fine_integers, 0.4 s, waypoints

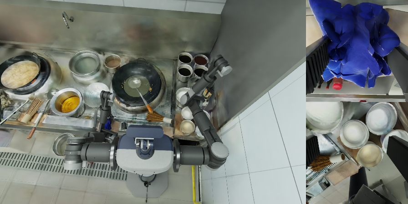R 464 -383 394, 1 -2 -100, -68 -73 1, 75. L 352 367 19, -29 7 -96, -12 -99 -3, 54. Camera -173 -29 1378, 48 0 -88, 3 -100 2
46398,-38271,39363,29105,-11424,341,7480,35195,36738,1927,-30529,1728,4558,5416

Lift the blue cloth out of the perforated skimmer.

46398,-38271,39363,29105,-11424,341,7480,35185,36561,2599,-30556,1739,4583,1328
